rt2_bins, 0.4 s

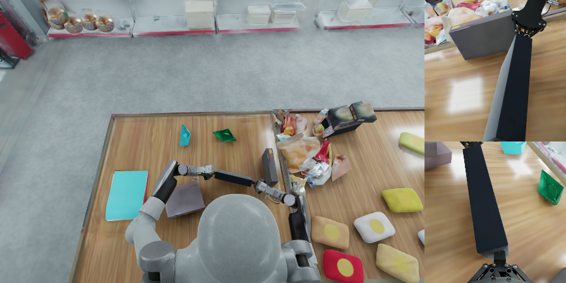R 412 -201 113, 59 62 -52, 81 -48 35, 0. L 480 30 116, 16 -75 -65, -96 1 -26, 0. Camera 4 49 1332, 50 -1 -87, -3 -100 0

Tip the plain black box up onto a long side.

0 125 127 129 155 160 106 255 126 127 130 122 168 161 255
